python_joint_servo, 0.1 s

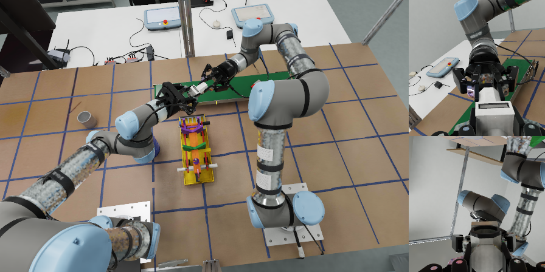R joints 87 -47 60 -3 -40 -20, 499 -54 340, -61 78 10, -78 -58 -25, 33. L joints -104 -87 -131 11 59 31, 460 -13 365, 62 -70 -36, -79 -57 -24, 39. Camera -36 -11 1019, 42 -3 -91, -11 -99 -2
right.servo_j([1.518, -0.824, 1.039, -0.058, -0.698, -0.353])
right.gripper.move(0.033)
left.servo_j([-1.823, -1.515, -2.284, 0.200, 1.030, 0.543])
left.gripper.move(0.039)

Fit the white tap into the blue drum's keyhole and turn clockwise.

right.gripper.move(0.000)
left.gripper.move(0.006)
